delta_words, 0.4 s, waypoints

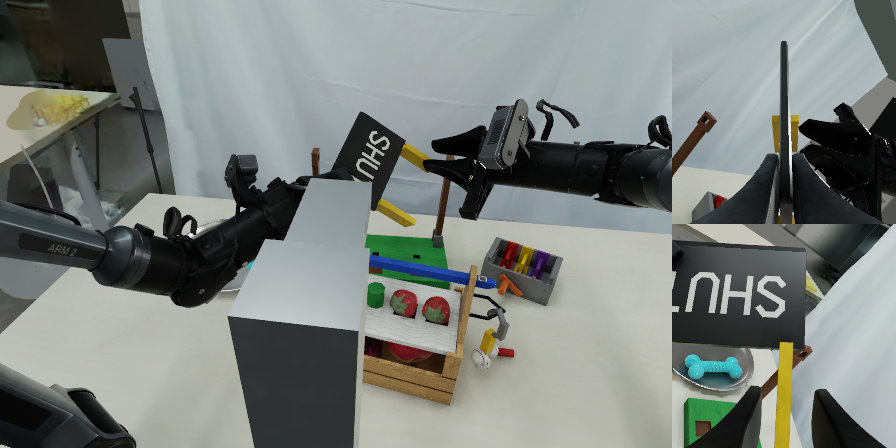R 138 243 530, -80 17 57, 40 -55 73, 25. L 4 256 488, 77 -21 61, 37 -63 -68, 6. Camera 566, 0 56 83, 100 0 0

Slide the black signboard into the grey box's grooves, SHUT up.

R left 27 down 7 away 20 tipaway 0 open 1 L left 1 tipaway 1 cw 1 close 6
